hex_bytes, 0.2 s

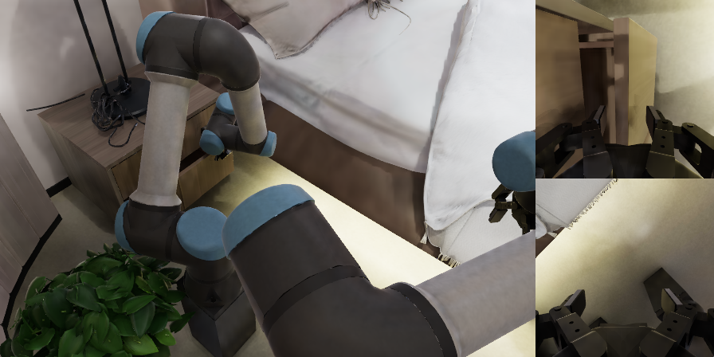R 455 639 453, -5 100 -1, 14 0 -99, 85. L -202 1015 1103, -29 93 24, 71 37 -60, 45. Camera 1186, 0 72 69, 100 0 0

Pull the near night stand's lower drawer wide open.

8008008008008008000038037F2857800800800ABD
